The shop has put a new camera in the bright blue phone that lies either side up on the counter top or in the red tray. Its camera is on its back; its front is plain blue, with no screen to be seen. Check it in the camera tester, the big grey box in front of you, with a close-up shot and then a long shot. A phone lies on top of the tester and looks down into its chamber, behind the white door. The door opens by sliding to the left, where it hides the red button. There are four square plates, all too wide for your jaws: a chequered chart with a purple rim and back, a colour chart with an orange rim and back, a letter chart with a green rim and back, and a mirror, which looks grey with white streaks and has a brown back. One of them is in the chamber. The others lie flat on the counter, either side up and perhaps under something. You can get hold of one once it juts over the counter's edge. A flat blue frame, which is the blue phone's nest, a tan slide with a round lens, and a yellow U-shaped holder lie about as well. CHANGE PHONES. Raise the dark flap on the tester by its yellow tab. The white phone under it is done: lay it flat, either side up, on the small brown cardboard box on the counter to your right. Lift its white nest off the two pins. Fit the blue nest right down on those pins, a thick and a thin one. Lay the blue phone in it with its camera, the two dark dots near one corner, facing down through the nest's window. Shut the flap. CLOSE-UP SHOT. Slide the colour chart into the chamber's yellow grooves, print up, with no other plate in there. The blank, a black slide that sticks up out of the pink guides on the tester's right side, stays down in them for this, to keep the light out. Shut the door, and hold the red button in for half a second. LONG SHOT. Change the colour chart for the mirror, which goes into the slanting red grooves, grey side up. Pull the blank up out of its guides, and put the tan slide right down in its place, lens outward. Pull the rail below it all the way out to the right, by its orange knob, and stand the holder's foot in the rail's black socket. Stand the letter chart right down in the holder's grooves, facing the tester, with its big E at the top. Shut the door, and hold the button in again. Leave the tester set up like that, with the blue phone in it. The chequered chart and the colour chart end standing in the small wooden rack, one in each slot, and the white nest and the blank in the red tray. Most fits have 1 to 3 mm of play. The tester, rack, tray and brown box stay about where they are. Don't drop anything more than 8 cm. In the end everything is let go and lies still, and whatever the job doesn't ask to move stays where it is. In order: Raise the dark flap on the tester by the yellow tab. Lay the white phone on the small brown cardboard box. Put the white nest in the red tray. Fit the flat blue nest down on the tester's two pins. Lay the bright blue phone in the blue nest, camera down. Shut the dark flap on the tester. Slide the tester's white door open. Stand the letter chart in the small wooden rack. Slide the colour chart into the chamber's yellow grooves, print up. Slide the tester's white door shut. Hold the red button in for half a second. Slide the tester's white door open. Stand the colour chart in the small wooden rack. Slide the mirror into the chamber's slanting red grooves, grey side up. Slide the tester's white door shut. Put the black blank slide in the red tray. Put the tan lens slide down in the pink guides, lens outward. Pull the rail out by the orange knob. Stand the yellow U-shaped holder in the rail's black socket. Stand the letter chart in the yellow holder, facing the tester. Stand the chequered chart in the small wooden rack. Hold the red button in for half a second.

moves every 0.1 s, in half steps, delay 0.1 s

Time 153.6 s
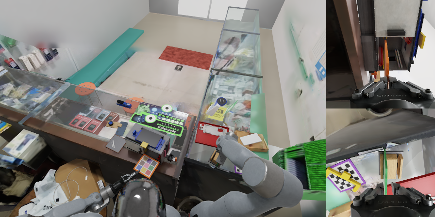C548 R596752379522592532418499557018e576621291 L466771362580499560499400500005e347719272

hold
L500502502500502500496
L500502504500506500496
L503502510
L504500516
L506498515
L506498515
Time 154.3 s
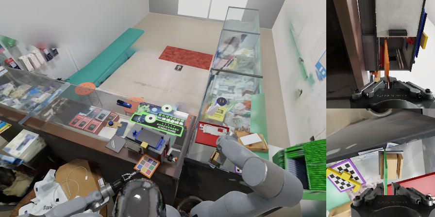C548 R596752379522592532418499557018e576621291 L467772364581500558499400500005e347720273

L498498514
L488498514
L495498511502494500496
L505500507502488500496
L508498503500492500496
